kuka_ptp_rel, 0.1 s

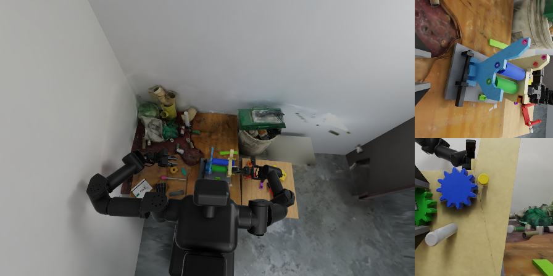R joints -25 -42 36 -67 -74 66 67, 352 -167 118, 2 100 -2, 1 -2 -100, 44. L joints -77 93 -101 -118 47 1 -44, 339 251 221, 15 -76 -63, -98 -20 0, 30. Camera -85 14 1424, 47 2 -88, 9 -100 2

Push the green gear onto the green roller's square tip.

R: GRIP(31.0)
L: GRIP(30.4)
